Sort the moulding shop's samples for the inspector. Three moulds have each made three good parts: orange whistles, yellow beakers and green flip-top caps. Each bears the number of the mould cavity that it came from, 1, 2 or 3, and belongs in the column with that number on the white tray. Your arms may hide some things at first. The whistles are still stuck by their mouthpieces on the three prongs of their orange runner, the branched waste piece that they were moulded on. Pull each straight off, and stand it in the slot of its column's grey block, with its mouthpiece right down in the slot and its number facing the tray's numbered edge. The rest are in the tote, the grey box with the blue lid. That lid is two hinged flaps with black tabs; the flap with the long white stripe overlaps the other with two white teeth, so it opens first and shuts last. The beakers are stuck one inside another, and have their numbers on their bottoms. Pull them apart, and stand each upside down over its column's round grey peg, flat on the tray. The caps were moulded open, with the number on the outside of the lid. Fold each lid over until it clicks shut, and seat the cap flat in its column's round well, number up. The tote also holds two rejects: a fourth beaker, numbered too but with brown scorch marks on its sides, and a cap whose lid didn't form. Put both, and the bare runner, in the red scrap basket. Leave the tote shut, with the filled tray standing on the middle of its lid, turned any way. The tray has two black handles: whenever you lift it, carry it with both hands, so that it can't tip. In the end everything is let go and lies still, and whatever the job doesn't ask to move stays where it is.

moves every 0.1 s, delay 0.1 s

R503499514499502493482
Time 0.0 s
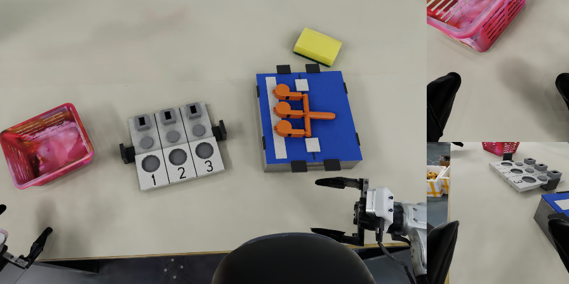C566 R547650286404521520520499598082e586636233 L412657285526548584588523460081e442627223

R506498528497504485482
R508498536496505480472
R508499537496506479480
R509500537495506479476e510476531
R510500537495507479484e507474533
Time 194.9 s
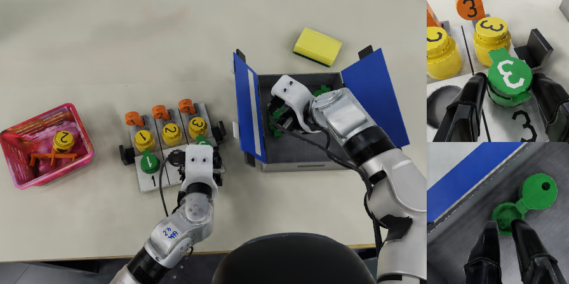C566 R536661334463588529566503575015e565610280 L494660321506540591600498495036e465645245

R502505498 L500508500
R501505498 L500506499
R500504498 L500502499
R501504498 L500502499
R500504498499500499484 L500502499
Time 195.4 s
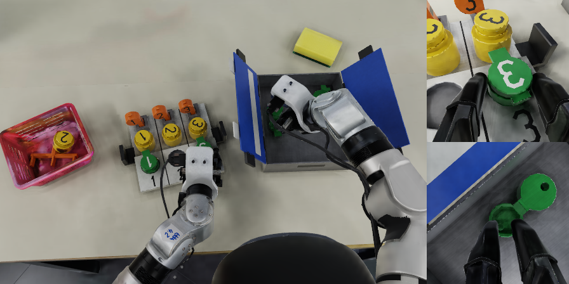C566 R536662334463588529566503575015e564611280 L494662321506540592600498495036e466645244

R500502498500500499484 L500502499
R500501499 L500502499
hold
hold
hold
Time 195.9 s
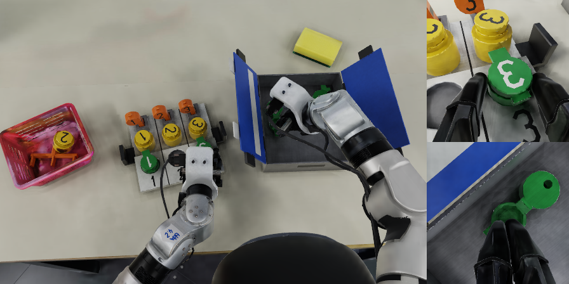C566 R536662334464589529565502576005e564611280 L494662321506540592600498495036e466645244

hold
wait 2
R500495500
R500490500
R500487500
R499487502
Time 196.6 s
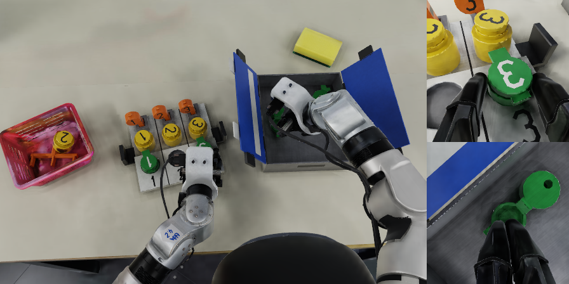C566 R537662333465589528566502575005e565610280 L494662321506540592600498495036e466645244

R496486503
R496486502
R496485503
R496485503
R496485503
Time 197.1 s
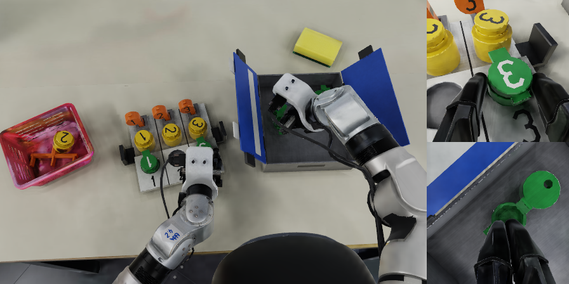C566 R537659333466590528567502575005e565609280 L494662321506540592600498495036e466645244

R497488502
R497491502
R496492503
R496492503
R497493503
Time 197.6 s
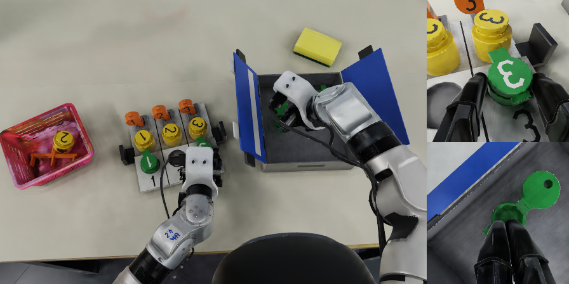C566 R537657333466590528567502575005e566607280 L494662321506540592600498495036e466645244

R497493503
R497495502
R498496502
R499498501
hold
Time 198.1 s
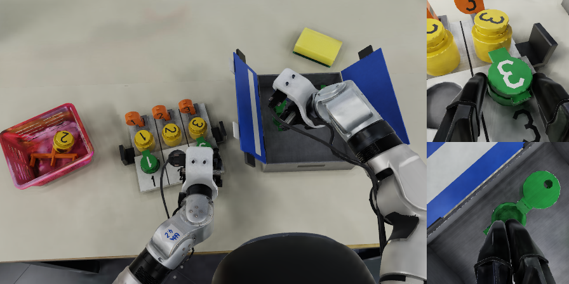C566 R537656334465589529566502575005e566607280 L494662321506540592600498495036e466645244

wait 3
R504492488501492499496 L500500500500500500514
R508484476503485497496 L500500500500500500510
R505488476502486497496 L500500500501500500507
R500491470500484497496 L500496502
R502488468501482497496 L500496502
